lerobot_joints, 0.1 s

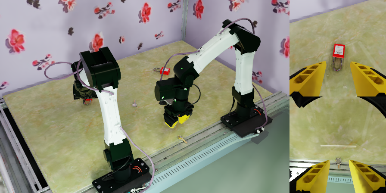R joints 77 99 64 -51 2 72, 85 -5 56, 5 4 -100, 6 -100 -4, 45. L joints -9 109 59 4 12 12, 465 209 58, 64 -29 -71, -41 -91 -1, 57. Camera -653 644 900, 67 -45 -59, -56 -83 0
{"right_j1.pos": 76.8, "right_j2.pos": 99.2, "right_j3.pos": 63.7, "right_j4.pos": -51.4, "right_j5.pos": 2.1, "right_j6.pos": 71.6, "right_grip.pos": 48, "left_j1.pos": -8.7, "left_j2.pos": 108.7, "left_j3.pos": 59.3, "left_j4.pos": 3.6, "left_j5.pos": 11.8, "left_j6.pos": 12.5, "left_grip.pos": 60}

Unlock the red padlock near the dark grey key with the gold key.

{"right_j1.pos": 77.7, "right_j2.pos": 100.9, "right_j3.pos": 66.0, "right_j4.pos": -55.6, "right_j5.pos": 0.4, "right_j6.pos": 72.5, "right_grip.pos": 47, "left_j1.pos": -9.2, "left_j2.pos": 110.1, "left_j3.pos": 61.8, "left_j4.pos": 1.4, "left_j5.pos": 13.5, "left_j6.pos": 13.5, "left_grip.pos": 60}
